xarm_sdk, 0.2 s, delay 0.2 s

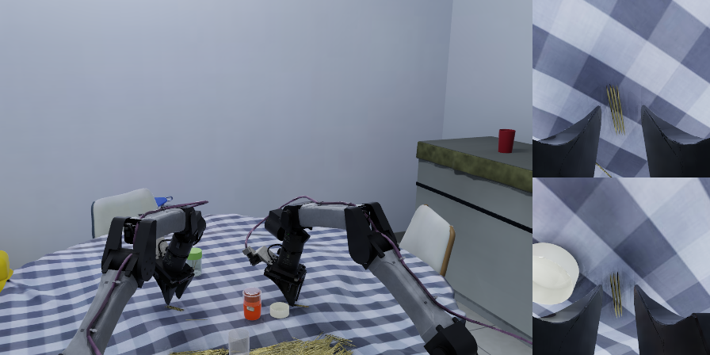R 456 -134 18, 13 21 -97, 87 -50 1, 29. L 500 186 32, 36 33 -88, 71 -71 3, 38. Camera -832 165 676, 96 -17 -23, -18 -98 0
right.set_servo_cartesian([456.3, -134.4, 18.4, 179.6, -14.2, 60.4])
right.set_gripper_position(286)
left.set_servo_cartesian([500.0, 186.3, 32.4, 178.3, -28.7, 45.9])
left.set_gripper_position(369)

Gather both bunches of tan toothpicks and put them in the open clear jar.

right.set_servo_cartesian([454.1, -134.7, 9.5, 180.2, -12.8, 60.2])
right.set_gripper_position(274)
left.set_servo_cartesian([497.4, 191.2, 17.5, 180.4, -27.9, 45.0])
left.set_gripper_position(364)
